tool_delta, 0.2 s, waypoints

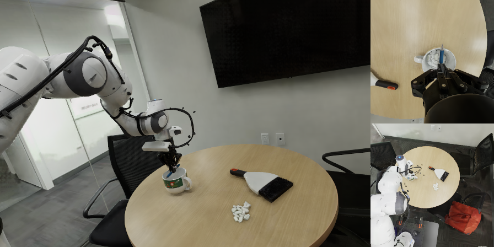R -168 451 935, -2 100 2, -88 -3 47, 10. Camera 560, -6 25 97, 97 23 0

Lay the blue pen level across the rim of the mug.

R500498501503501499490
